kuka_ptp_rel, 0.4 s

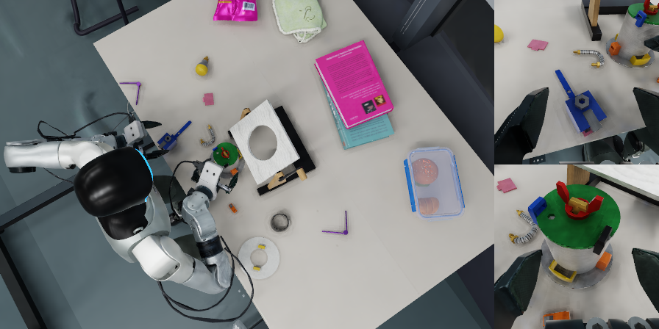R joints -30 -35 54 -42 63 38 -58, 242 11 62, 74 44 -51, 51 -86 0, 83. L joints 69 43 3 -51 -28 -9 2, 138 175 76, 88 -21 -42, -22 -97 3, 79. Camera 157 -260 1229, 12 20 -97, 85 -53 0

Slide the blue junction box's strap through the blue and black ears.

R: PTP_REL {A1 -0.52, A2 -0.01, A3 0.17, A4 -0.10, A5 0.32, A6 0.11, A7 -0.32}
R: GRIP(83.2)
L: PTP_REL {A1 -2.32, A2 -8.67, A3 -14.28, A4 -2.81, A5 10.00, A6 5.48, A7 15.43}
L: GRIP(80.3)
